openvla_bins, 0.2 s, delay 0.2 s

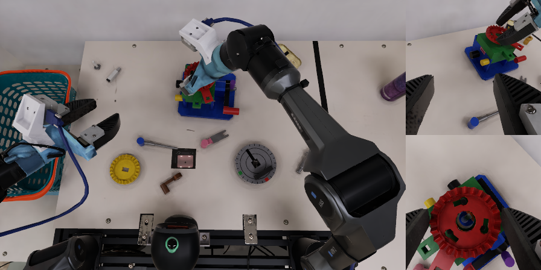R -9 -161 620, -36 -6 93, 67 -71 21, 83. L -222 -51 530, 57 -54 62, 82 46 -35, 66. Camera 685, -1 -29 -96

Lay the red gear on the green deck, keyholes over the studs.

129 126 131 128 129 129 115 128 128 128 128 128 128 184
